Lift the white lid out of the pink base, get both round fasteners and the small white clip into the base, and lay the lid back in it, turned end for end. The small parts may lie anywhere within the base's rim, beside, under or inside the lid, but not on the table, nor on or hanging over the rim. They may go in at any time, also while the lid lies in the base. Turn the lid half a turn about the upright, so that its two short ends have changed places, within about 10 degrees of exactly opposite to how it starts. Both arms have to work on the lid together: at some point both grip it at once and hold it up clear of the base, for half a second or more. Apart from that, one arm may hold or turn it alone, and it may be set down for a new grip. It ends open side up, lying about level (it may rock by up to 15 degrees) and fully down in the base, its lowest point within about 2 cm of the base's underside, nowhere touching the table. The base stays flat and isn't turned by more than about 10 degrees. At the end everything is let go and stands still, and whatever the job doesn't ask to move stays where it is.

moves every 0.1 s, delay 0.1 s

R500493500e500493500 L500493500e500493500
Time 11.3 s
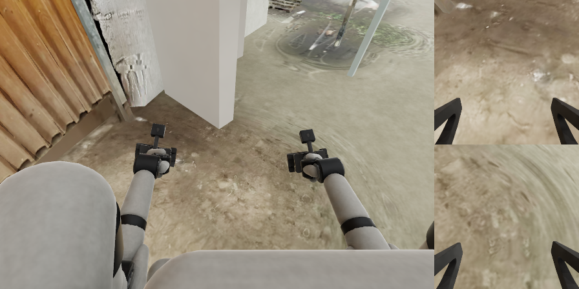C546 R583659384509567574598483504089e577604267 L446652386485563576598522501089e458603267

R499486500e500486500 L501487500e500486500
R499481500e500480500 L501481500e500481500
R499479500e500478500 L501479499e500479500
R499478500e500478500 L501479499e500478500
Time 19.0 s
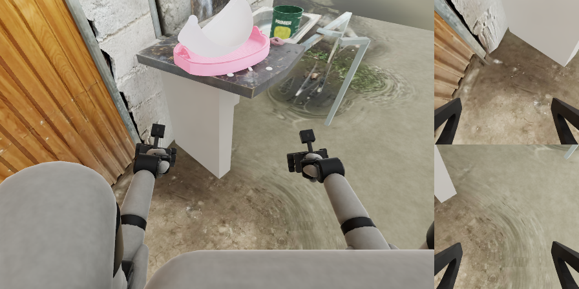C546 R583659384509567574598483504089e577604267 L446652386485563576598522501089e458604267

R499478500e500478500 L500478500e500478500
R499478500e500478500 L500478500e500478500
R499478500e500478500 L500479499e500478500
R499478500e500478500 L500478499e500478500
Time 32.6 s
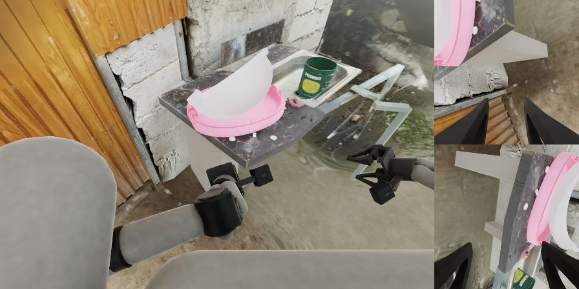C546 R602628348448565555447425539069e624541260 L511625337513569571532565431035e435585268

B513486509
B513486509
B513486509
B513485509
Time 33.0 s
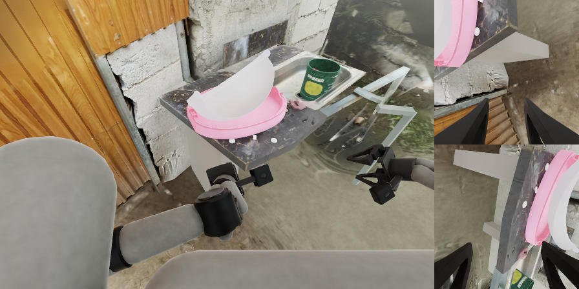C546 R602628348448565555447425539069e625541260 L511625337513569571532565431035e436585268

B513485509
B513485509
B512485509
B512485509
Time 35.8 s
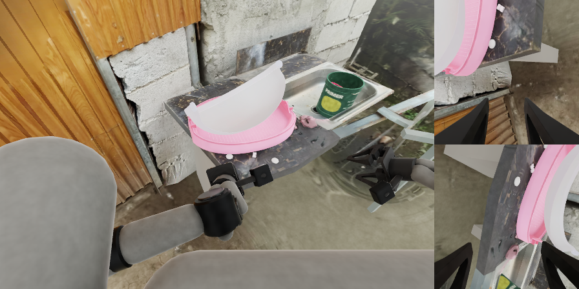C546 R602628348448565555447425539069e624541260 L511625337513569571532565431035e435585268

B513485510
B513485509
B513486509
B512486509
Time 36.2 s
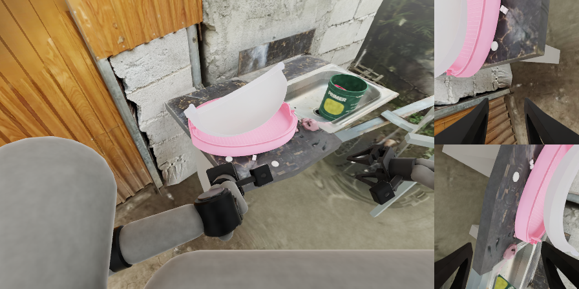C546 R602628348448565555447425539069e624541260 L511625337513569571532565431035e435585267

B512486509
B512485509
B513485509
B513485509
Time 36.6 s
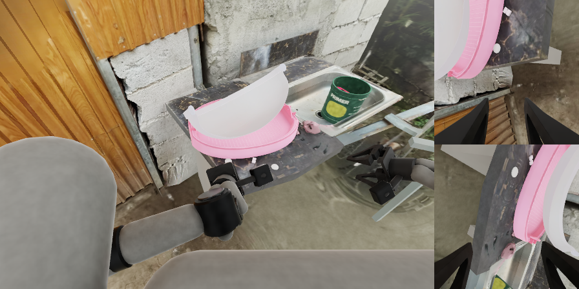C546 R602628348448565555447425539069e624541260 L511625337513569571532565431035e435585268

B513485509
B513485509
B513485509
B513485509
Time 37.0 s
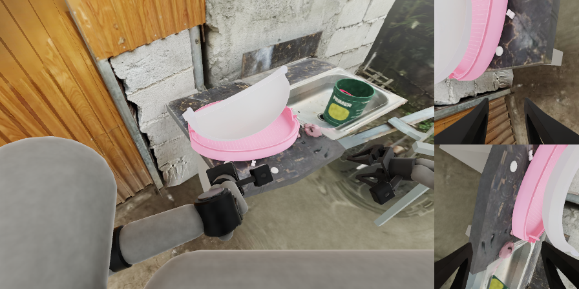C546 R602628348448565555447425539069e625541260 L511625337513569571532565431035e435585268

B513485509
B512485509
B512485509
B512485509
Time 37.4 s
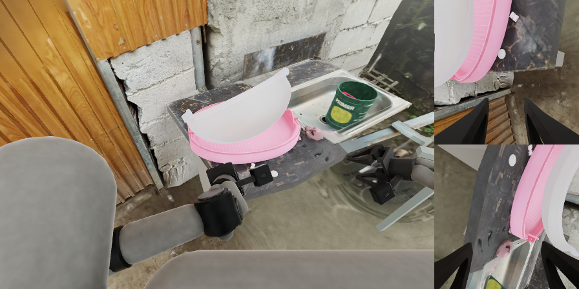C546 R602628348448565555447425539069e624541260 L511625337513569571532565431035e435585268

B513486509
B513486509
B513486509
B513485510
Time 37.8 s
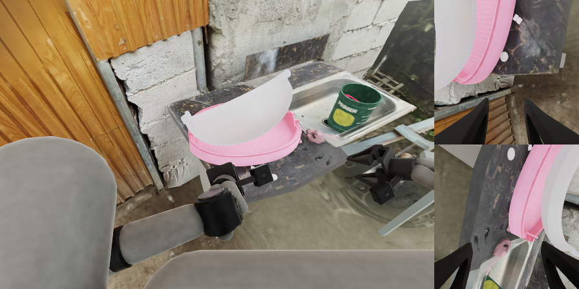C546 R602628348448565555447425539069e625541260 L511625337513569571532565431035e436585268

B513485509
B513485509
B512485509
B512485509
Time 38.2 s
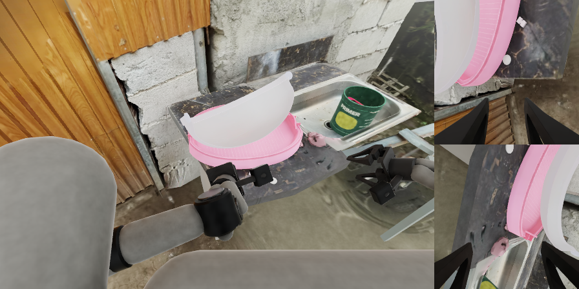C546 R602628348448565555447425539069e624541260 L511625337513569571532565431035e435585267

B512485509
B513485509
B513485509
B513485510
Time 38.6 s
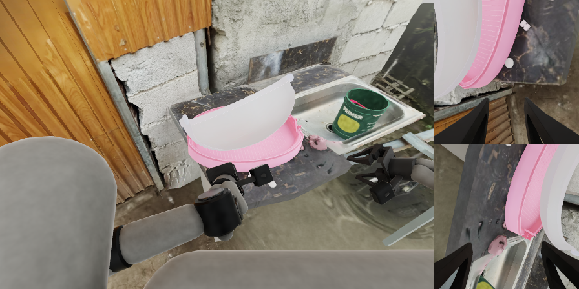C546 R602628348448565555447425539069e625541260 L511625337513569571532565431035e435585268

B513485510
B512485509
B512485509
B512485509
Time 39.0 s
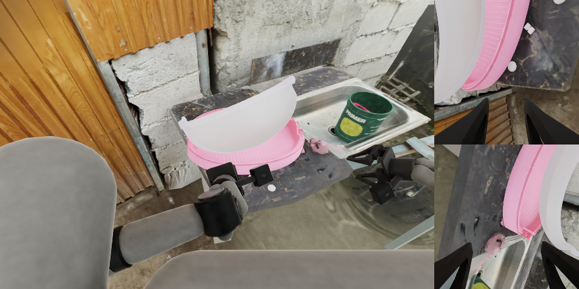C546 R602628348448565555447425539069e624541260 L511625337513569571532565431035e435585268

B513486509
B513486509
B513486509
B513485509
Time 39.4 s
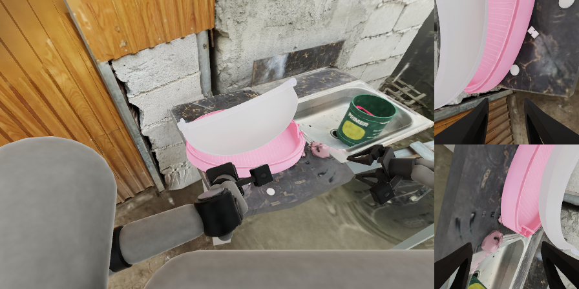C546 R602628348448565555447425539069e625541260 L511625337513569571532565431035e436585268

B512485509
B512485509
B512485509
B513485509
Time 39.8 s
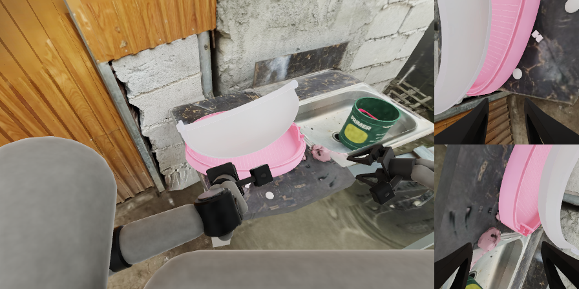C546 R602628348448565555447425539069e625541260 L511625337513569571532565431035e435585268

B513485509
B513485510
B513485509
B512485509
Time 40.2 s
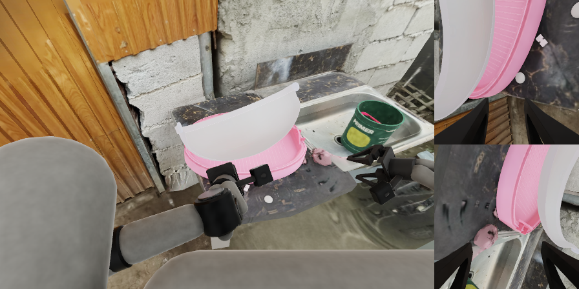C546 R602628348448565555447425539069e625541260 L511625337513569571532565431035e435585268

B512485509
B512485509
B513485509
B513485509
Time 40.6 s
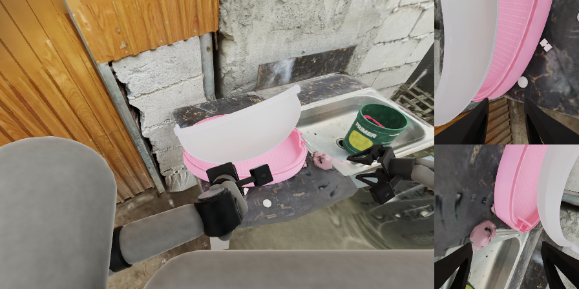C546 R602628348448565555447425539069e625541260 L511625337513569571532565431035e435585268

B513485509
B513485509
B512485509
B512486509
